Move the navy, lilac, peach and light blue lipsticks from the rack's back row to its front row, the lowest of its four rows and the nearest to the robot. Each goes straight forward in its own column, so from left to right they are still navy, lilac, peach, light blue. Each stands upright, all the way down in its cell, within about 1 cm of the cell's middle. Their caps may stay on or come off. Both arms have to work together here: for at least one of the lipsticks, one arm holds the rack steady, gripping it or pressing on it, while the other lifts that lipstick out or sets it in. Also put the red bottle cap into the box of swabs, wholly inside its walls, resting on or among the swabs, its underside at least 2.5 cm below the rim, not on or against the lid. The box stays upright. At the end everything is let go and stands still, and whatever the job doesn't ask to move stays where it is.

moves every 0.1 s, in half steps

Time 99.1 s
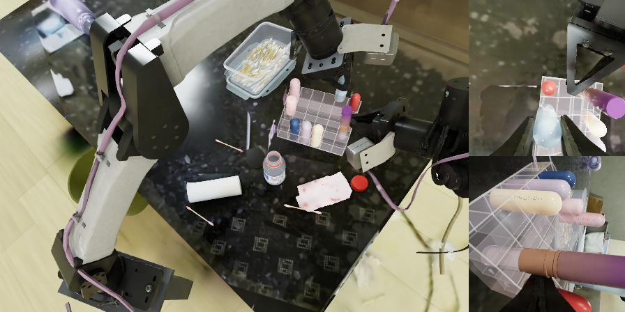C562 R537622329432538563473408527000 L536606337545589490469505405019

R513552478476508496500
R513552478476508496500 L495498488
R512552477476508496500 L490496479497504500490
R512552477476508496500 L477500457491510502490
R513552478476508496500 L469488450494512502490
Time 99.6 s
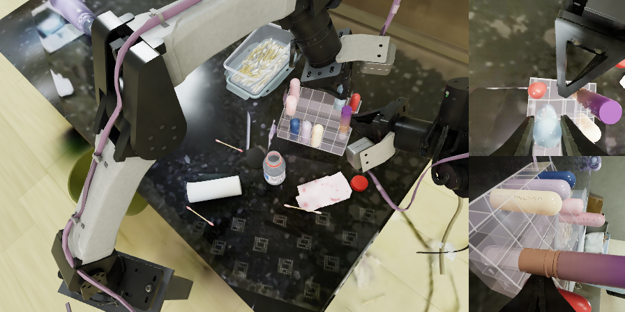C562 R537622329432538563473408527000 L535610334544589486467501406019

R513552478476508496500 L469486453494510502490
R512552477476508496500 L476492455495510504490
R512552477476508496500 L487490459498510501490
R512552477476508496500 L489484462500510500490
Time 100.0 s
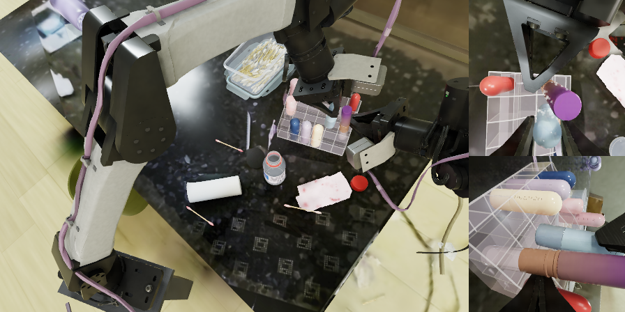C562 R537622329432538563473408527000 L531614327538590479462494408019

R513552478476508496500 L490480469502508499490
R512552477476508496500 L492474478503506495490
R512552477476508496500 L493470485503504495490
R512552477476508496500 L497472490505504493490
